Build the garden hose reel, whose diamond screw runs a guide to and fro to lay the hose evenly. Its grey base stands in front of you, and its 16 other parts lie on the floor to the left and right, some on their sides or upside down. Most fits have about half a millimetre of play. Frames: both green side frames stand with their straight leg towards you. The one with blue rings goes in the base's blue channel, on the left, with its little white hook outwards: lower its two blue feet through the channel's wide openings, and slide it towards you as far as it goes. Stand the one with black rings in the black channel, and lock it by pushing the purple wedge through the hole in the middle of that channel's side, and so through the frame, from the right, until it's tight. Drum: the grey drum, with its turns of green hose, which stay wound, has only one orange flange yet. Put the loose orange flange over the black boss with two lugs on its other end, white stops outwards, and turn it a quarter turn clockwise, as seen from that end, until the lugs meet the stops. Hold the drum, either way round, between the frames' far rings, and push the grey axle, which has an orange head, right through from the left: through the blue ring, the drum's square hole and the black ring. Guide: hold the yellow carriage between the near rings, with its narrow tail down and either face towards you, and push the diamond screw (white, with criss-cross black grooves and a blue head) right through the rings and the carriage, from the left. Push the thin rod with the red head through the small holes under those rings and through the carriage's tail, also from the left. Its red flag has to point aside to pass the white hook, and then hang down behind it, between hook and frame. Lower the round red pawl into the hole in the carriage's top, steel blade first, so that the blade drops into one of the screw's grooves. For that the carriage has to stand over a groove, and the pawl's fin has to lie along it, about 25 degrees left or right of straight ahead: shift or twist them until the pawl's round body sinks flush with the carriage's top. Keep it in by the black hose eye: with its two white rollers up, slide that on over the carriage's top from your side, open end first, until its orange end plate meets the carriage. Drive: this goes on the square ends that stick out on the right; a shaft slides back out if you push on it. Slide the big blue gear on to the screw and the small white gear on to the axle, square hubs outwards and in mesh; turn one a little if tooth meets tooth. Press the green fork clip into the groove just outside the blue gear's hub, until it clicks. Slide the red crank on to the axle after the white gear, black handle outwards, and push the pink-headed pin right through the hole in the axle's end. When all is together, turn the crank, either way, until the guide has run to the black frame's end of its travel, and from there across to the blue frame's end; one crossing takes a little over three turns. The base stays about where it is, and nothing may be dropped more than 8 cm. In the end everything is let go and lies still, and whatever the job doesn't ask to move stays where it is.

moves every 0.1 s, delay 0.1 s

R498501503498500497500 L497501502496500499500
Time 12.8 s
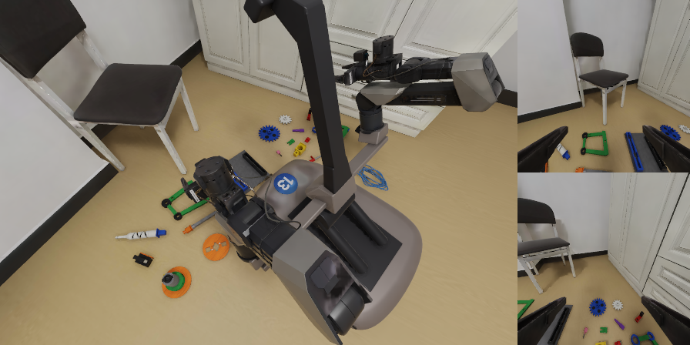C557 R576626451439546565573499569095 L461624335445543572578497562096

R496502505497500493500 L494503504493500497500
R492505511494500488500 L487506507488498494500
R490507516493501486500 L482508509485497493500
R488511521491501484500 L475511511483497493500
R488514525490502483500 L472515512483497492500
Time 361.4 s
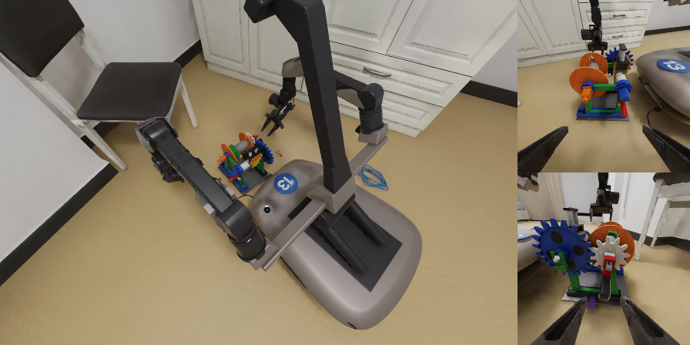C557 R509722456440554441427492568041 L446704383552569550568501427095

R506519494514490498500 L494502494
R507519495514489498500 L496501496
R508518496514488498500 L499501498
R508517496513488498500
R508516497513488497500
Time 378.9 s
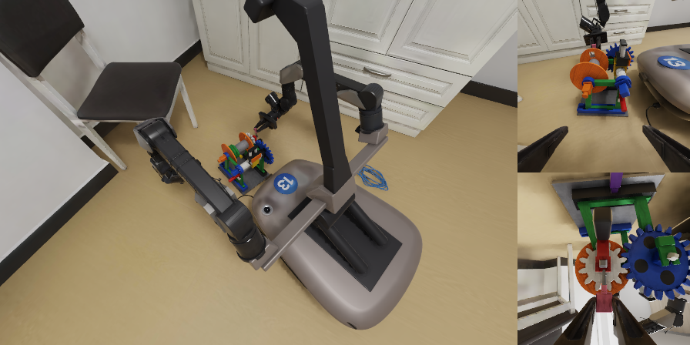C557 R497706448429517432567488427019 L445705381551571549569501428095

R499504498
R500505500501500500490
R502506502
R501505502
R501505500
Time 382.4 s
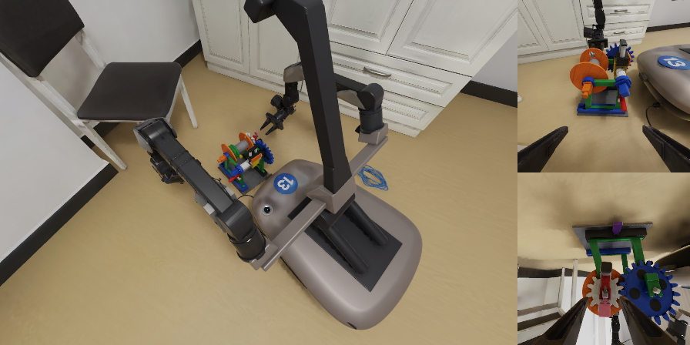C557 R507719456430533436566495425045 L445705381551571549569501428095

R499512494505499498500
R499510495503499498500
R499506496
R500506497502500499500
R500508498504500498500
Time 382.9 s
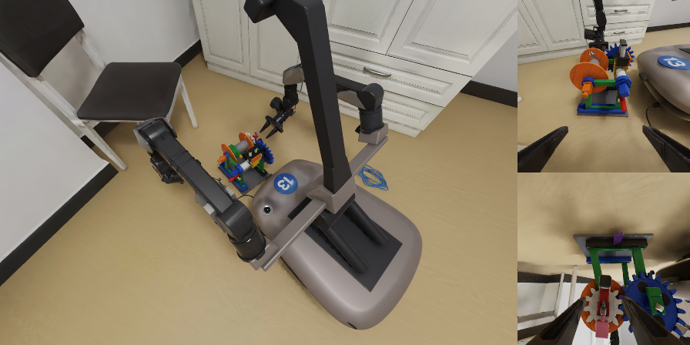C557 R507723455431538438566498425046 L445705381551571549569501428095

R500508498504499498500
R501508497503499498500
R501505497
R500503498
R499501498
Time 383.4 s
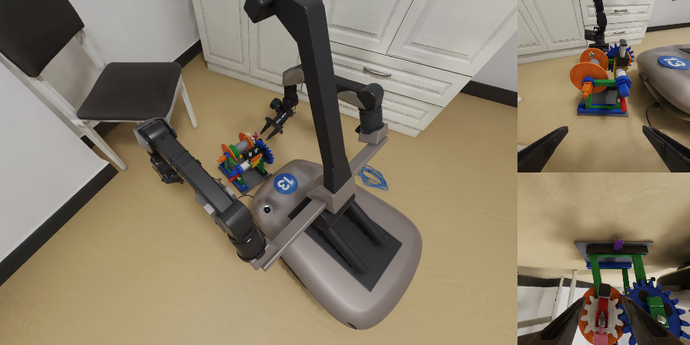C557 R508725454433542439566499425046 L445705381551571549569501428095

R499501498
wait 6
R496503497
R492505493
R491505491
R493505491
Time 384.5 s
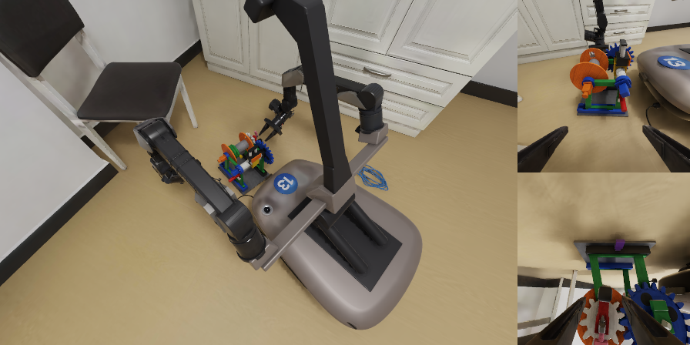C557 R505727452433543439567499425046 L445705381551571549569501428095

R495504494
R497503496
R497502496
R495503496
R496502497
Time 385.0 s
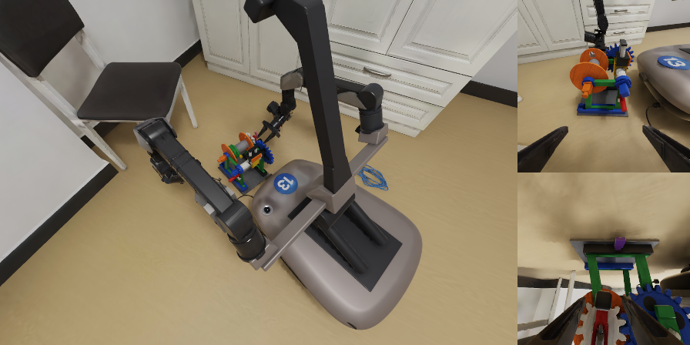C557 R503728450433543439567499425046 L445705381551571549569501428095

R497502497
R498502498
R498501498499500500460
R499501499499500500460
R500500500500500500468
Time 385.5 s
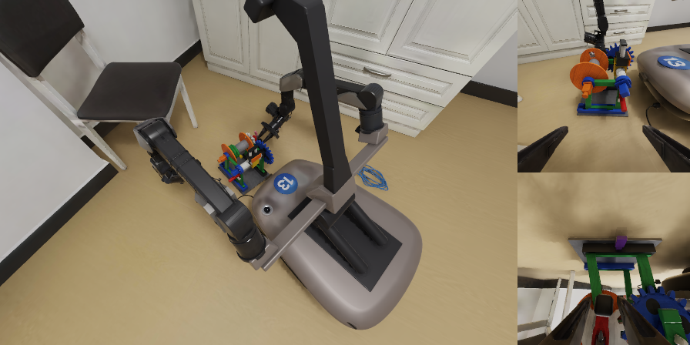C557 R502729449433542439567499426020 L445705381551571549569501428095

R501500500500500500481
R501500500499500500481
R500499500500500500481
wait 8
R499500503
R497500506
R496500507
R495499509
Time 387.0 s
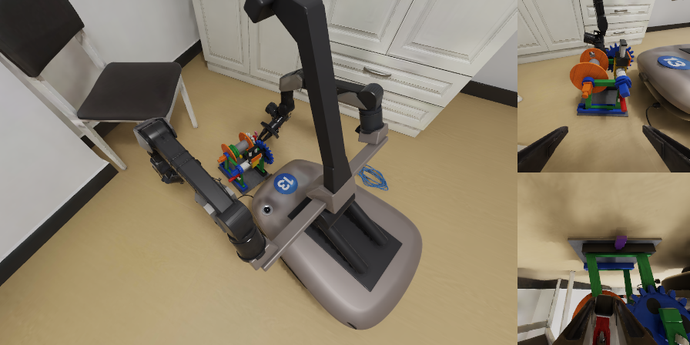C557 R501729450433543439567498426020 L445705381551571549569501428095

R495499509
R495498509
R494498509
R494498509
R495499508
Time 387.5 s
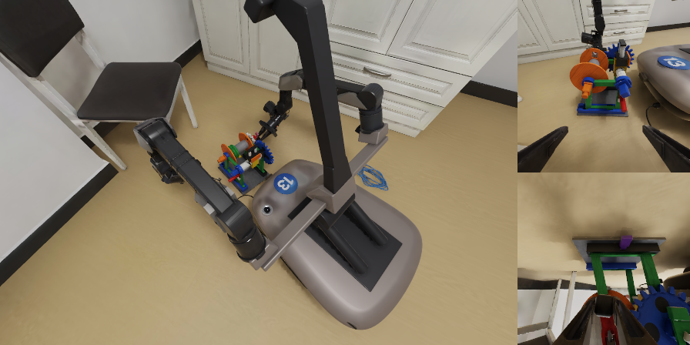C557 R499729452434543438567498426020 L445705381551571549569501428095

R496497507
R497496506
R496495507
R495494508
R494493509
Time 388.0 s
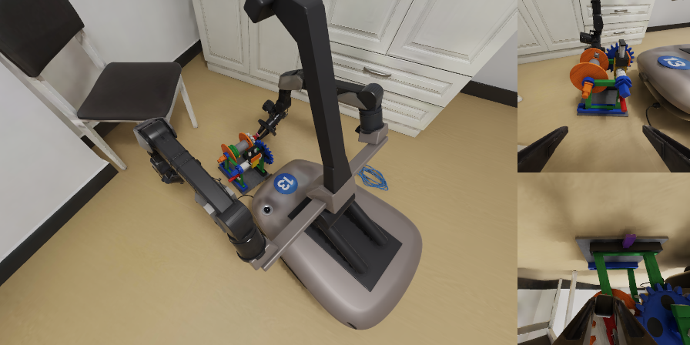C557 R498728453434543438567497426020 L445705381551571549569501428095

R493491510
R493491510
R493490510
R494491509
R495490507
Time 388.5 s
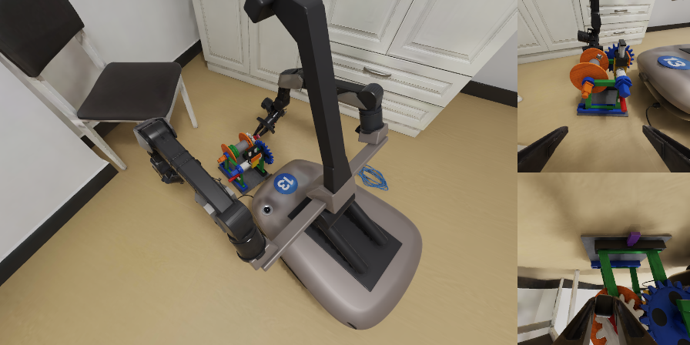C557 R496726456434543438567497426020 L445705381551571549569501428095

R495490506
R496488506
R496488506
R496488506
R496488505
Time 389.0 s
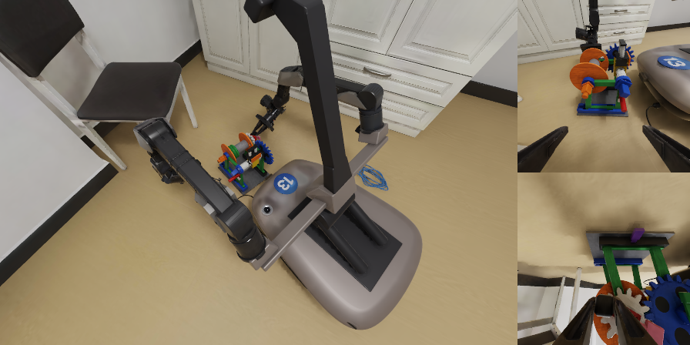C557 R495722457434543439567498426020 L445705381551571549569501428095

R496488505
R497489504
R497489503
R498489501
R498489500
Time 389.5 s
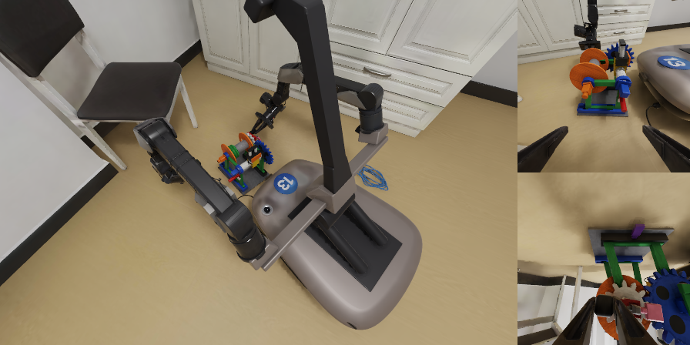C557 R494719458433543439567499426020 L445705381551571549569501428095

R499489500
R499489500
R499489500
R499489499
R499489500
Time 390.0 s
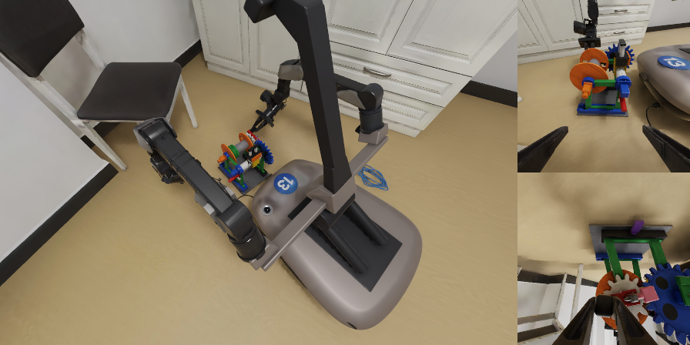C557 R495715458433543439567499426020 L445705381551571549569501428095

R499491500
R499492499
R500492498
R501491497
R501490496
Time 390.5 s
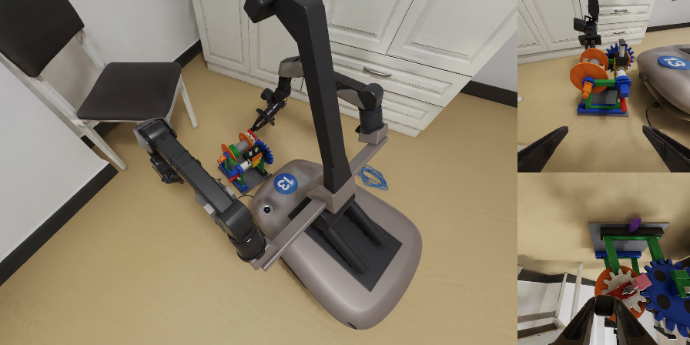C557 R495713458433543440567499425020 L445705381551571549569501428095

R501490495
R501491495
R501491495
R501491495
R502492495
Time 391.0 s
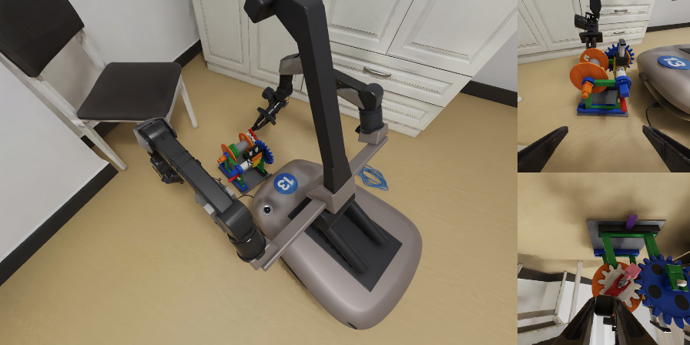C557 R497710456433543440567499425020 L445705381551571549569501428095

R502493494
R503494493
R503495493
R503495493
R503495493
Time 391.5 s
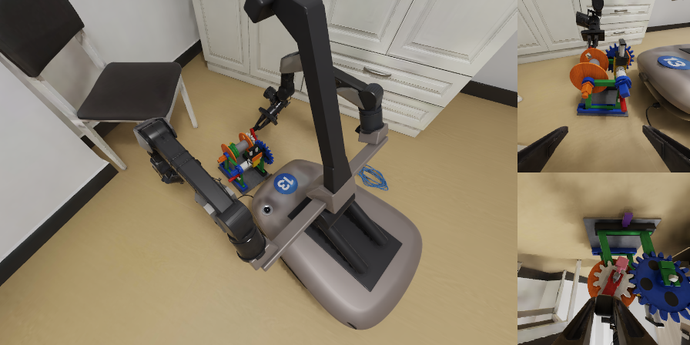C557 R499708454433543440566500425020 L445705381551571549569501428095

R504495492
R504495492
R504497492
R503498493
R503499493
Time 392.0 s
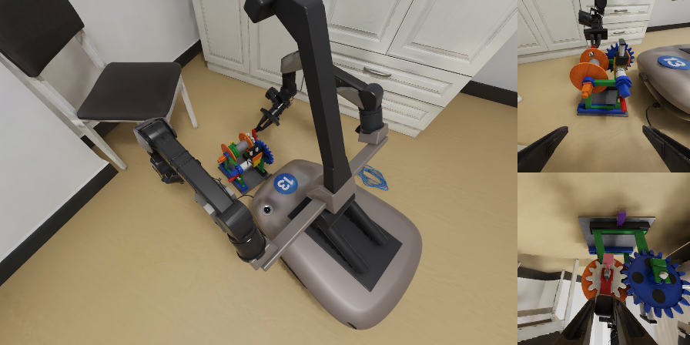C557 R501707451433543440566500425020 L445705381551571549569501428095

R504499492
R505500492
R505500492
R504501492
R504501492
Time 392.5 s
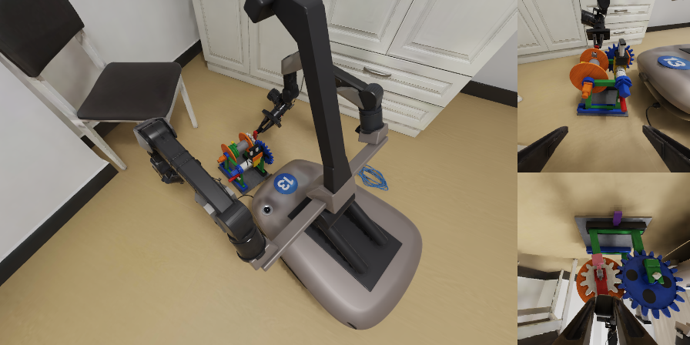C557 R504707448433543440567500425020 L445705381551571549569501428095

R504502493
R504503493
R504504493
R504505492
R505506492
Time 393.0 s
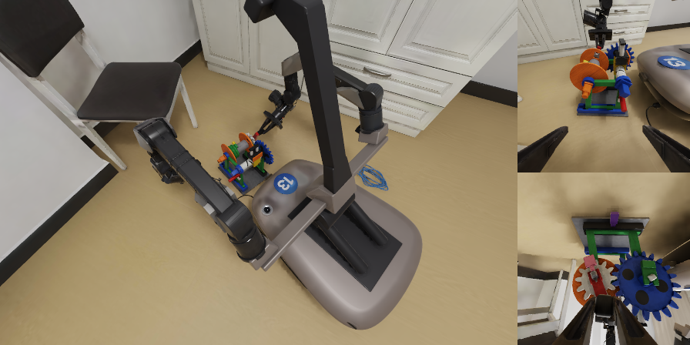C557 R505708446432543440566501425020 L445705381551571549569501428095

R505507492
R505507491
R505507491
R504506493
R504507494
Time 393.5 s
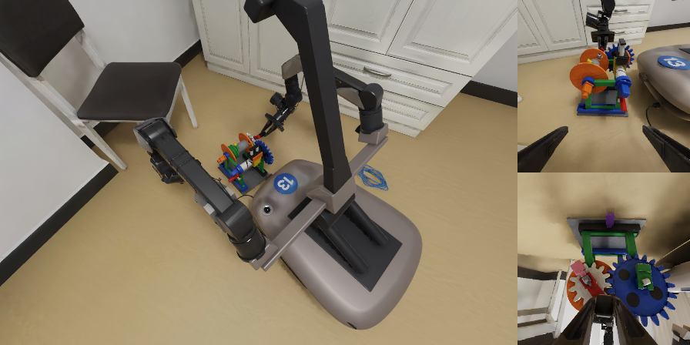C557 R507710444432543440567500425020 L445705381551571549569501428095

R503508495
R503509495
R503509495
R502509496
R502510496
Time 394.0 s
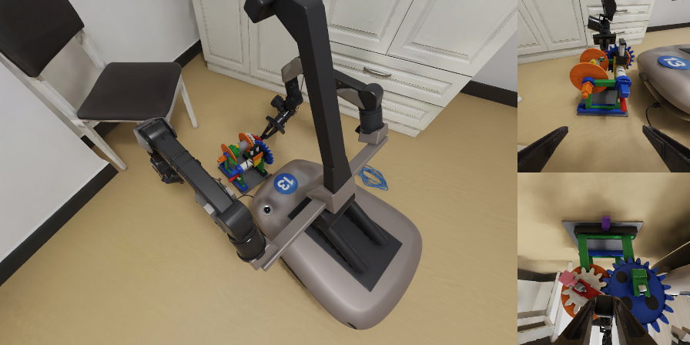C557 R508713443433542440567500426020 L445705381551571549569501428095

R502510496
R502509496
R501509498
R501509499
R501509500
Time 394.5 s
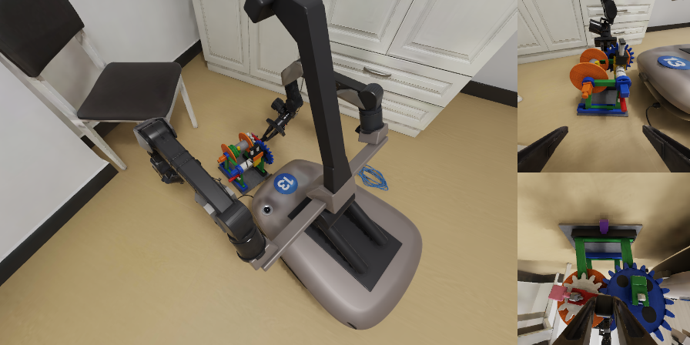C557 R509717442433542439567499426020 L445705381551571549569501428095

R500509501
R500510502
R501510503
R501510503
R501509502
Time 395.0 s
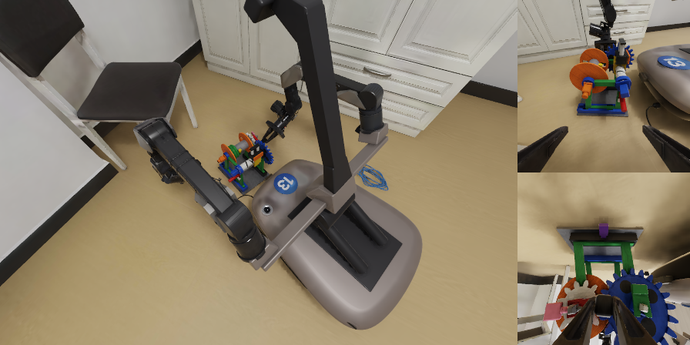C557 R508720442433542439567499426020 L445705381551571549569501428095

R500507501
R500507502
R499507503
R498508504
R498508504
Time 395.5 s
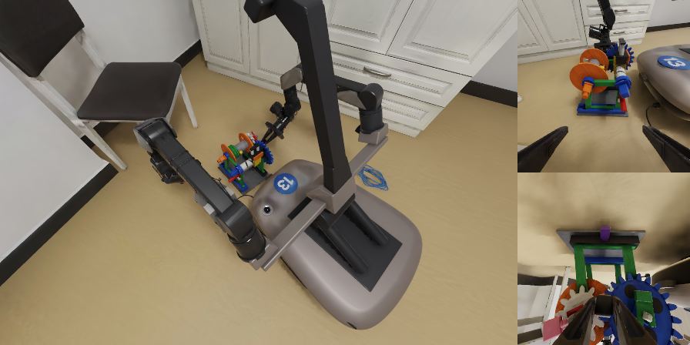C557 R507723443433542439567499426020 L445705381551571549569501428095

R498508504
R498508505
R497508505
R498508505
R497507506
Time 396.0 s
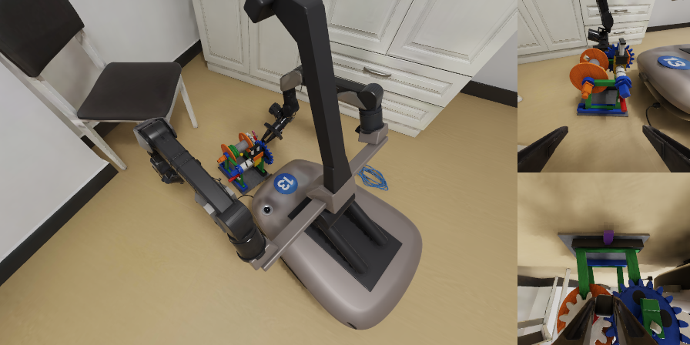C557 R506726444433542438567499426020 L445705381551571549569501428095

R497506506
R496505507
R496505507
R496504508
R496504508
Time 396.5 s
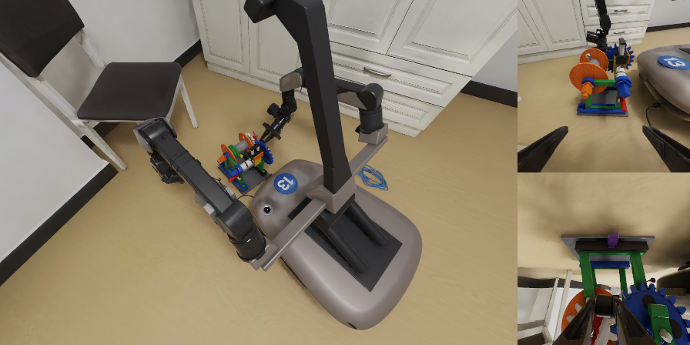C557 R504728446434542438568498426020 L445705381551571549569501428095

R496504508
R496504508
R496503508
R495501509
R495501509
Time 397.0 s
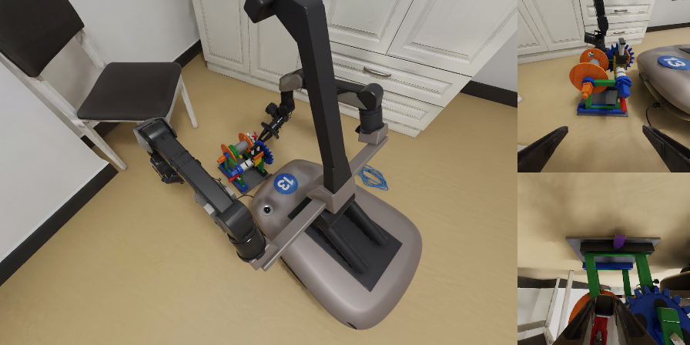C557 R502729449434542438568498426020 L445705381551571549569501428095

R495500509
R495500509
R495499509
R495499510
R495499509
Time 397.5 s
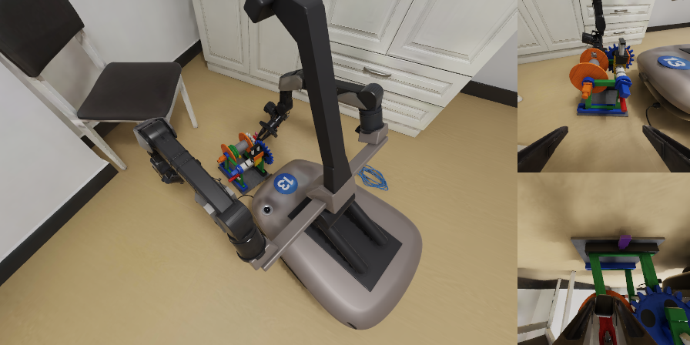C557 R499729452434542438568498426020 L445705381551571549569501428095

R495497509
R496496508
R496495509
R495495509
R494494510
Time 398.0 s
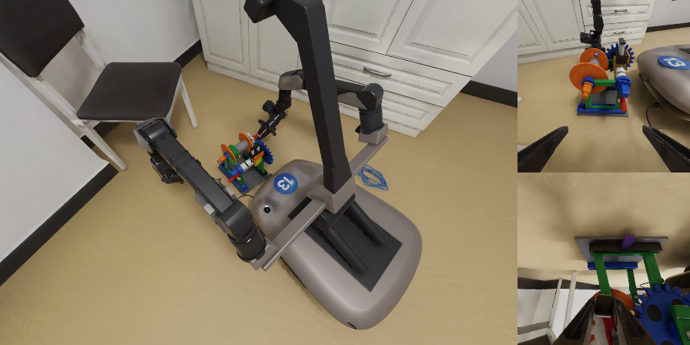C557 R498728453434543438568497426020 L445705381551571549569501428095

R494492510
R494492510
R493491510
R494492509
R495491508
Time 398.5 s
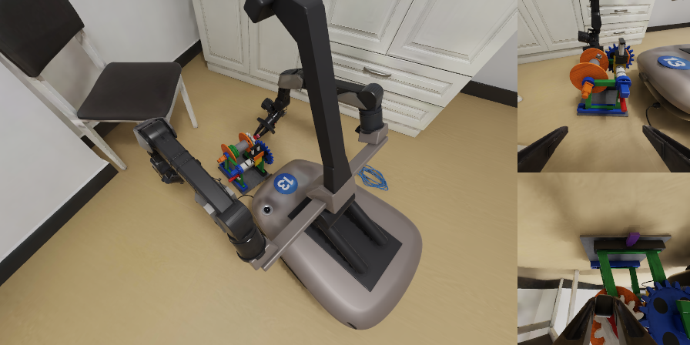C557 R496726455434543438567497426020 L445705381551571549569501428095

R495490507
R496489507
R496488507
R496488506
R496488506
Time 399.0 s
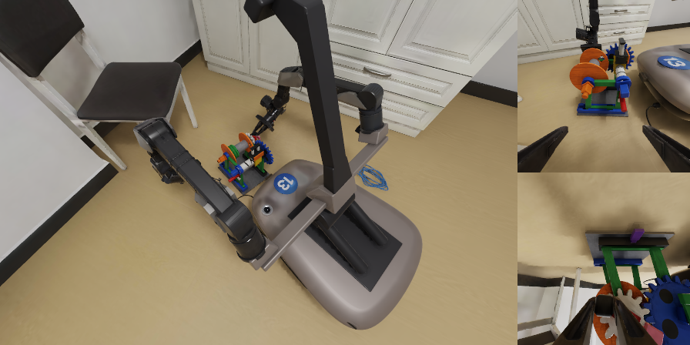C557 R495722457434543439567499426020 L445705381551571549569501428095

R496489505
R497490505
R498490503
R498489502
R498488501
